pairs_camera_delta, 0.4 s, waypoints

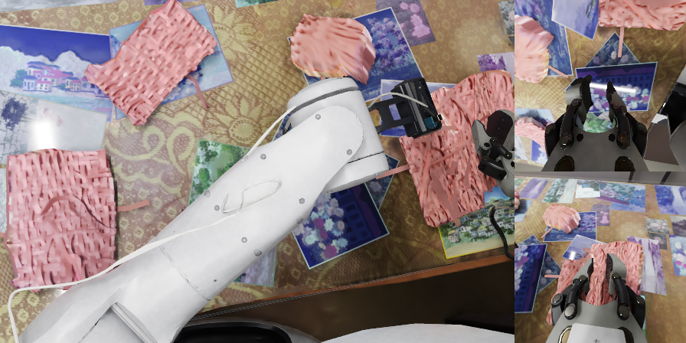R 319 -67 899, -39 -73 56, 92 -30 25, 22. L 121 -25 869, 18 3 98, 34 94 -9, 23. Camera 865, 18 -22 -96

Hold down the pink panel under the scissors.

R: position x=+1 y=+8 z=+19 rotation rx=+1.8 ry=-0.6 rz=-1.3 grip=+1 | L: position x=+60 y=+22 z=+41 rotation rx=-5.5 ry=-2.7 rz=+8.8 grip=-1
